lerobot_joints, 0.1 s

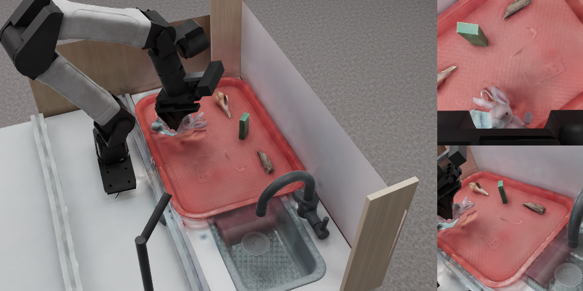R joints 16 59 34 -52 15 48, 151 31 62, 27 -19 -95, -55 -84 1, 32. Camera -11 -872 904, 20 68 -71, 96 -28 0
{"j1.pos": 16.2, "j2.pos": 59.3, "j3.pos": 33.5, "j4.pos": -52.3, "j5.pos": 14.8, "j6.pos": 47.7, "grip.pos": 44}

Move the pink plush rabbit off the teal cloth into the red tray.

{"j1.pos": 16.0, "j2.pos": 59.4, "j3.pos": 34.0, "j4.pos": -52.3, "j5.pos": 14.8, "j6.pos": 47.6, "grip.pos": 0}
